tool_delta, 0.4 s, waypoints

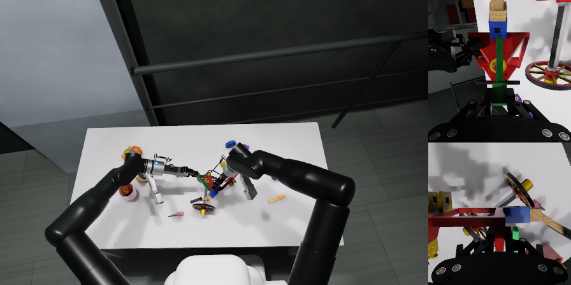R 13 1092 368, -32 94 -9, -64 -28 -72, 12. L -85 1082 412, 89 46 1, -46 88 10, 16. Camera 1277, 0 89 46, 100 0 0

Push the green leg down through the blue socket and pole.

R500500500500500500488 L503498503500500500484
